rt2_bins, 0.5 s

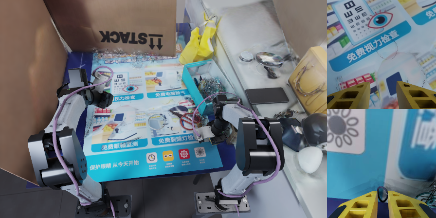R 259 -236 17, -3 4 -100, 98 21 -2, 10. L 416 235 151, 59 -28 -76, -41 -91 1, 28. Camera -114 12 837, 56 -3 -83, -4 -100 1

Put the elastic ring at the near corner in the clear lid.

0 129 135 153 128 128 127 255 128 128 128 128 128 128 178
